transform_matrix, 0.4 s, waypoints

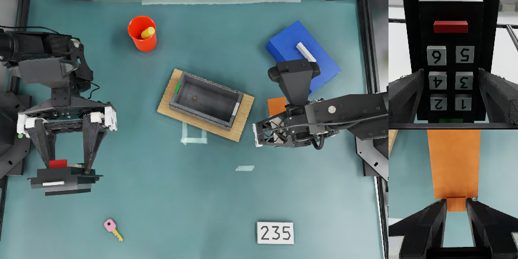R -7 -193 60, 8 0 -100, 14 -99 1, 17. L -94 198 219, -99 -10 2, -10 100 2, 48. Camera -149 -7 769, 21 1 -98, 0 -100 -1
right matrix: 0.987 0.138 0.084 -0.007 0.139 -0.990 0.000 -0.193 0.083 0.012 -0.996 0.060; gripper: 0.017
left matrix: 0.026 -0.098 -0.995 -0.094 -0.015 0.995 -0.099 0.198 1.000 0.018 0.025 0.219; gripper: 0.048

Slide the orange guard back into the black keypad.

right matrix: 0.807 0.204 0.554 -0.025 0.266 -0.963 -0.033 -0.161 0.527 0.174 -0.832 0.073; gripper: 0.000
left matrix: 0.028 -0.099 -0.995 -0.094 -0.014 0.995 -0.099 0.197 1.000 0.016 0.026 0.219; gripper: 0.004
